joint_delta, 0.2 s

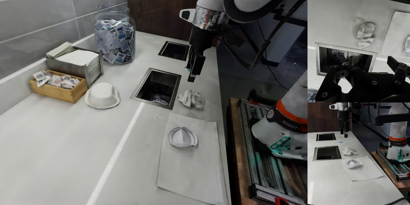R joints -32 -29 35 -156 21 133 -28, 380 7 138, 3 -2 -100, -22 98 -2, 88. Camera 379 516 416, 17 -73 -66, -94 -32 10

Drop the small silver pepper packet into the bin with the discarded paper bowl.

R504500492513505469497501
